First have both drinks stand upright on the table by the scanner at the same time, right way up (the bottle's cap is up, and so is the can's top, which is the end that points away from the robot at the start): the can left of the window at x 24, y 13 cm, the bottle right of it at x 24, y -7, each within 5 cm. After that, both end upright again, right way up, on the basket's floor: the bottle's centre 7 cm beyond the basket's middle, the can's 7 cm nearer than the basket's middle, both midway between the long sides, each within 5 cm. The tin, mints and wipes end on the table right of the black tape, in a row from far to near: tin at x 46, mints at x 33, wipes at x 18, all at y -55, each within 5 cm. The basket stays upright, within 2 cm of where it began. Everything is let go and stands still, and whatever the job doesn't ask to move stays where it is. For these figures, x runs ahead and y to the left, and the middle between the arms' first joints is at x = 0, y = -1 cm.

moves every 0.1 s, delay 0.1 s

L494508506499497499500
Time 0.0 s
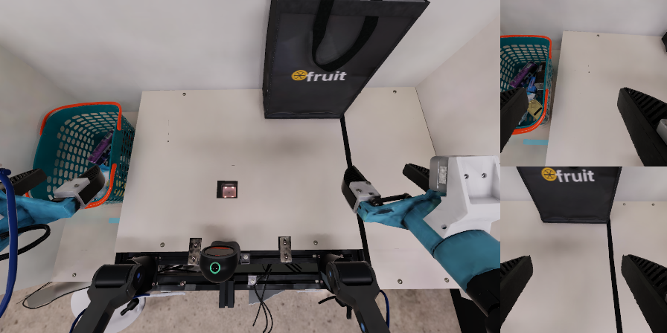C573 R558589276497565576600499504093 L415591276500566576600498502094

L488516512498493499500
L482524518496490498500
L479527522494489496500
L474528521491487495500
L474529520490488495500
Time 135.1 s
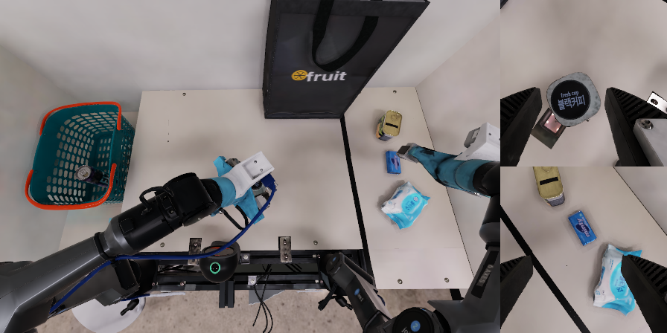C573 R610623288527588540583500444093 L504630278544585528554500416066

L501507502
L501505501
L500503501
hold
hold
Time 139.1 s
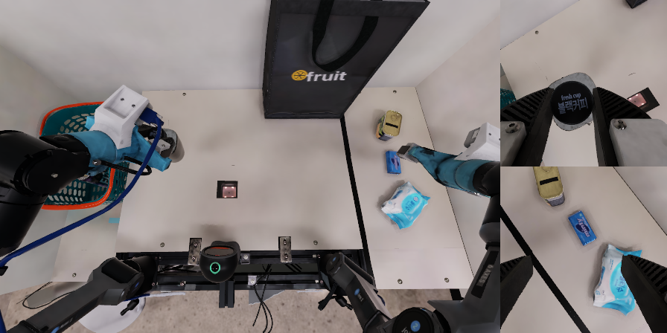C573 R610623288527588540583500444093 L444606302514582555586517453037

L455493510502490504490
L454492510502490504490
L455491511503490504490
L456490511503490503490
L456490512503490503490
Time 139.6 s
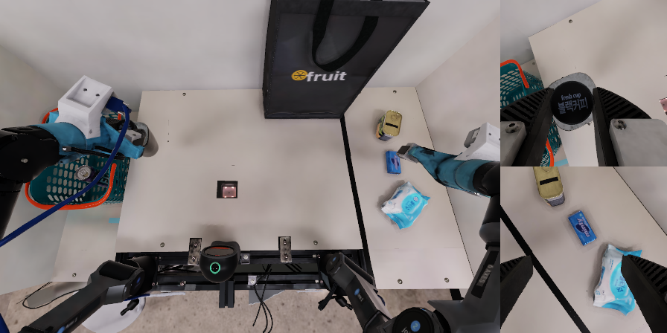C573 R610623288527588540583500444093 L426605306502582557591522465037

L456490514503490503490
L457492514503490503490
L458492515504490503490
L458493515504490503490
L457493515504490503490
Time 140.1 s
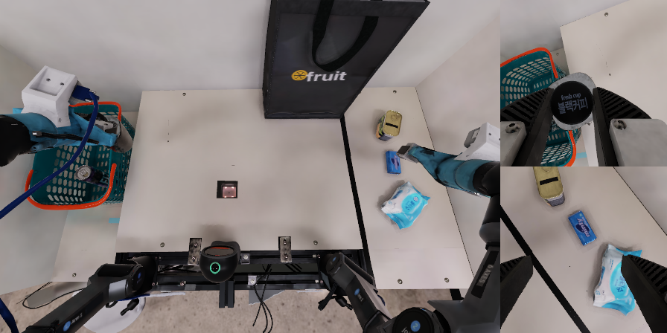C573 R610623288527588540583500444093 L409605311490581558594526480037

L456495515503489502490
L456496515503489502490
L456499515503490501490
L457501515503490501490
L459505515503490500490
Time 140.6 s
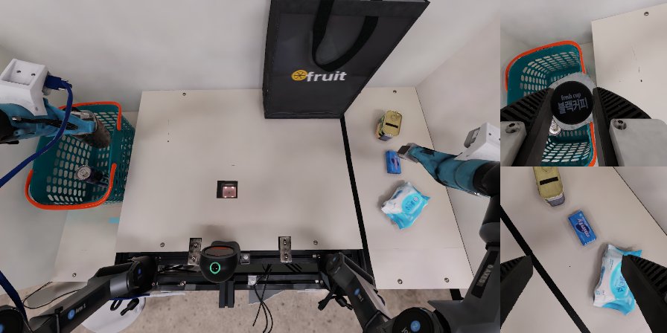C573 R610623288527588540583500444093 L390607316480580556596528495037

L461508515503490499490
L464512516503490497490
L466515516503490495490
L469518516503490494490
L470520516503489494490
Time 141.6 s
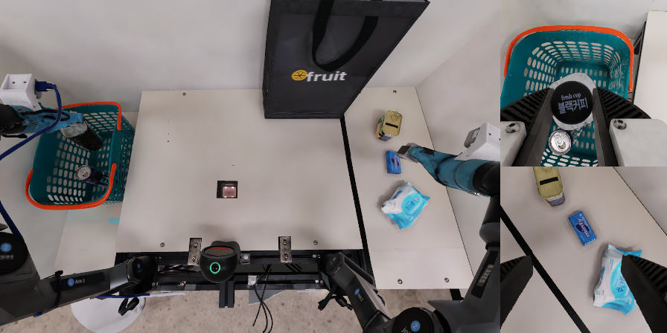C573 R610623288527588540583500444093 L366631325476584548597516520037

L477526515504490493490
L478528514504491493490
L480529513504491493490
L481529512504492494490
L483530511504492494490
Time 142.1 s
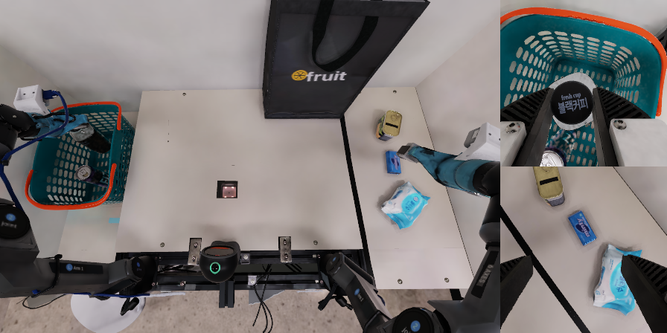C573 R610623288527588540583500444093 L358646330479586547595506531037

L485532509503493495490
L488531507503494496490
L491522504502495497490
L493518503502496498490
L494515502502497499490
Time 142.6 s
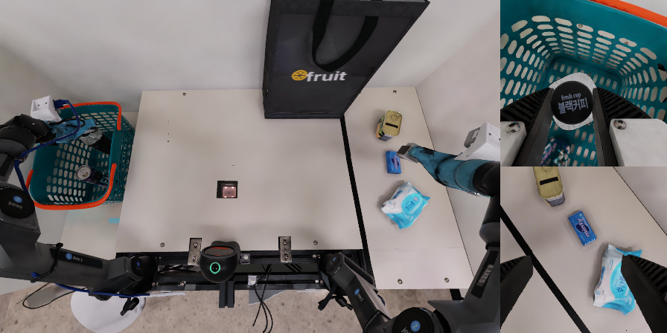C573 R610623288527588540583500444093 L355658332480586547593501537037

L494512502502498499490
L496511501
L496509501
L497507501
L497506500
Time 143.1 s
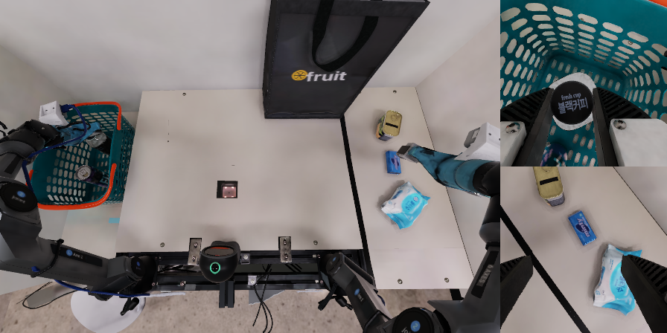C573 R610623288527588540583500444093 L354665332480586547592500539037

L497506500
L497506500
L496505500
L496502500
L497502499
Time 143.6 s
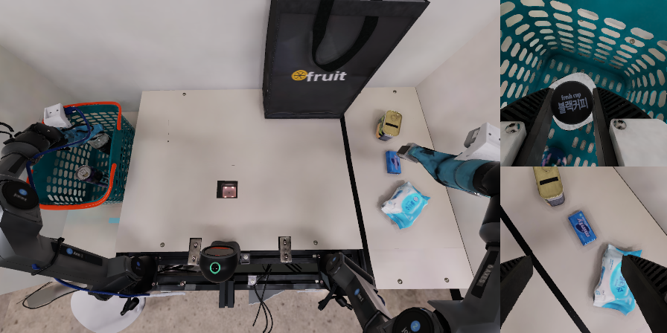C573 R610623288527588540583500444093 L354667333480585548592500539037

L498502498
L498502498
L498501498
L499502498
L499501498
L499501498
L499501498
L499501498
L499502498
L499502498
L499501499
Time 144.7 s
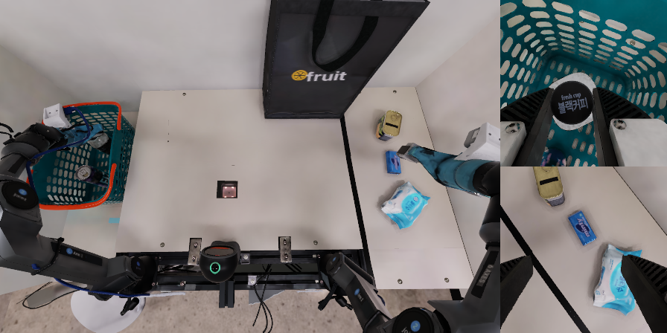C573 R610623288527588540583500444093 L354667333480585548592500539037

hold
hold
L499501498
L499501499
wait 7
L500501499500500500540
L500501499500500500540
L500501499500500500540
L501498501501500500530
L501496502501500500516
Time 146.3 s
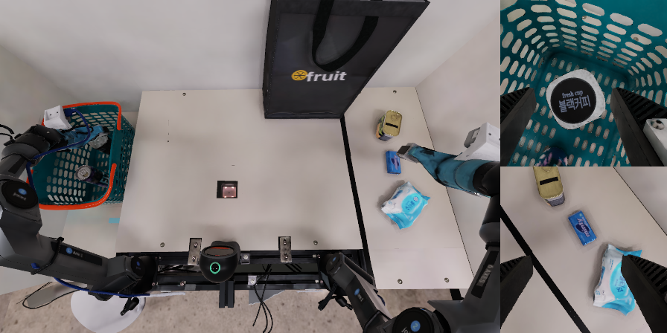C573 R610623288527588540583500444093 L353669332480586547592500539082

L502495503501499500507
L501495503
L501495502
L500495502
L500495502
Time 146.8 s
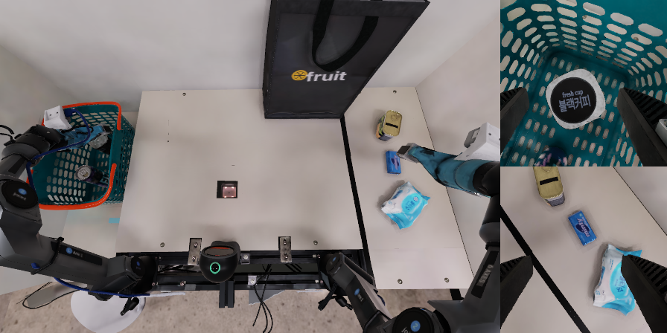C573 R610623288527588540583500444093 L353669332480586547592499540093

L501495502
L503487497
L505478492
L506469486
L506463484
L502461480
L498461477
L501463472499500500500
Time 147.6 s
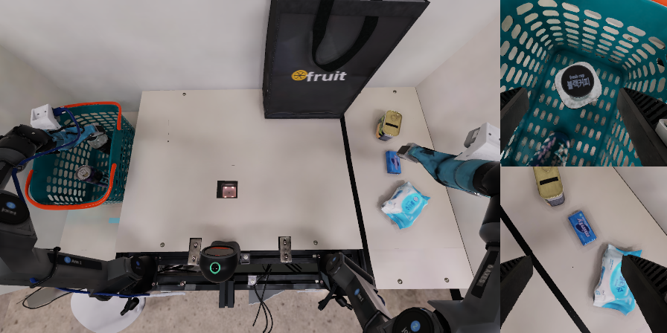C573 R610623288527588540583500444093 L354658326480586548592499540093

L505465470498501501500
L510467469497501501500
L513469468497502502500
L513470467497502502500
L513470467497502502500
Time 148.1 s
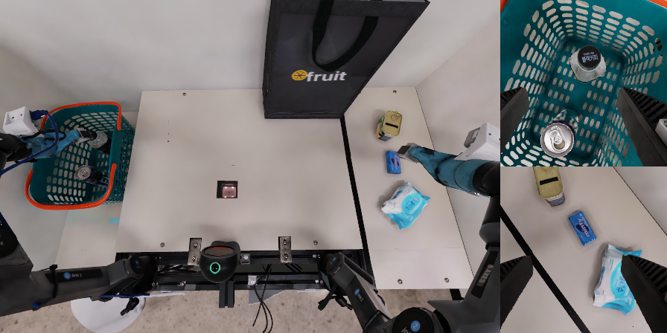C573 R610623288527588540583500444093 L357645313479587545592501539093

L513470467498502502500
L513471466498502502500
L512474470498502502500
L511477473498502502500
L509482480
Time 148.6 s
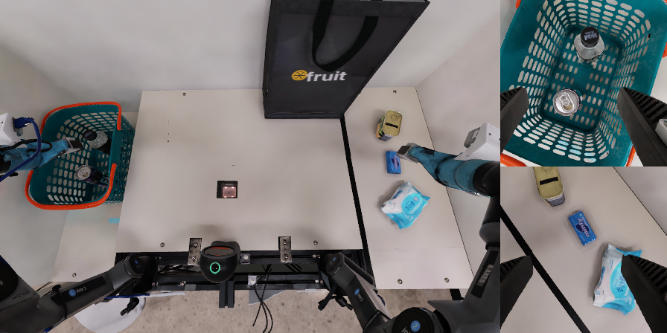C573 R610623288527588540583500444093 L361634301479588543593504537093

L507487484499501502500
L505491490
L504494494
L503495497
L502495497
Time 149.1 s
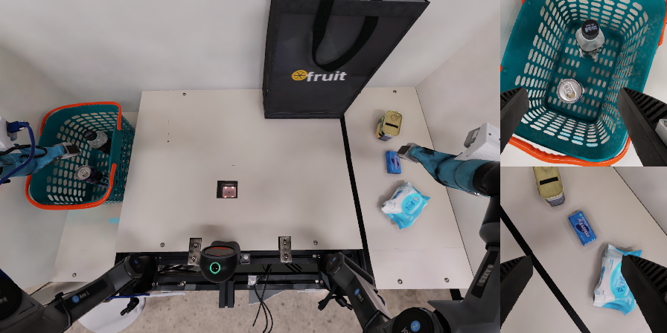C573 R610623288527588540583500444093 L362632297478588542593505537093

L502495497
L502495498
L502495498
L502495498
L502495498
L502495498
L502495498
L502495498
L501497499
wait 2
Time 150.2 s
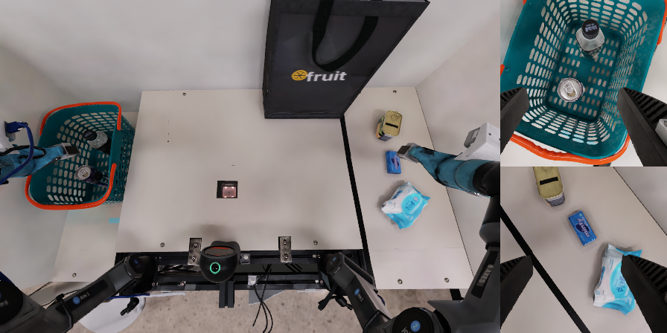C573 R610623288527588540583500444093 L363631297478588542593506536093

hold
hold
hold
hold
hold
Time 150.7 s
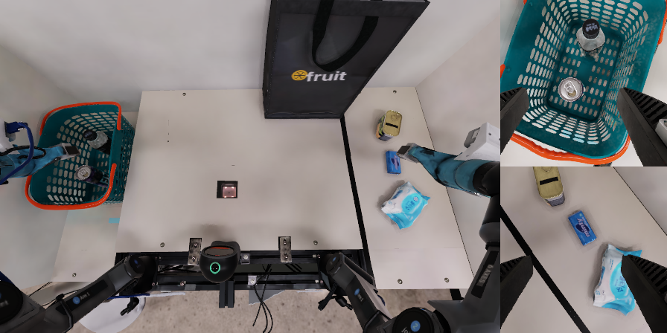C573 R610623288527588540583500444093 L363631297478588542593506536093

hold
hold
hold
hold
hold
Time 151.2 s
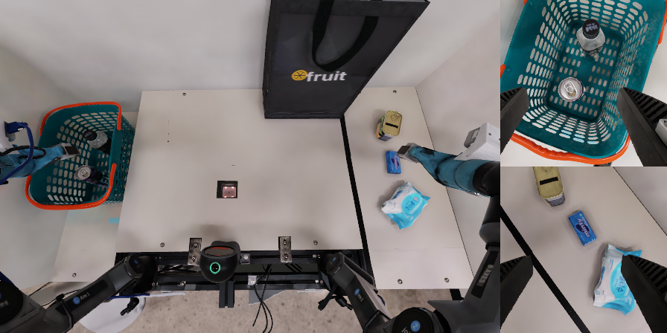C573 R610623288527588540583500444093 L363631297478588542593506536093

done
